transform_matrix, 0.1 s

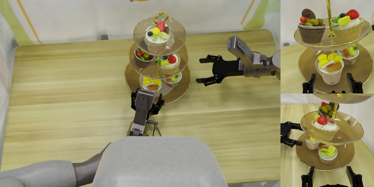R 569 -224 108, 29 85 -44, 95 -29 8, 70. L 515 -45 64, 92 -29 -26, -32 -95 -6, 69. Camera -79 27 1047, 52 -4 -85, -7 -100 0
right matrix: 0.060 0.955 0.291 0.569 0.445 -0.286 0.848 -0.224 0.893 0.079 -0.442 0.108; gripper: 0.070
left matrix: 0.228 -0.315 0.921 0.515 -0.135 -0.947 -0.291 -0.045 0.964 -0.058 -0.259 0.064; gripper: 0.069

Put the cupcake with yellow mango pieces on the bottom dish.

right matrix: 0.058 0.955 0.291 0.569 0.446 -0.286 0.848 -0.223 0.893 0.081 -0.443 0.108
left matrix: 0.231 -0.321 0.919 0.489 -0.135 -0.946 -0.296 -0.038 0.964 -0.056 -0.261 0.075; gripper: 0.070
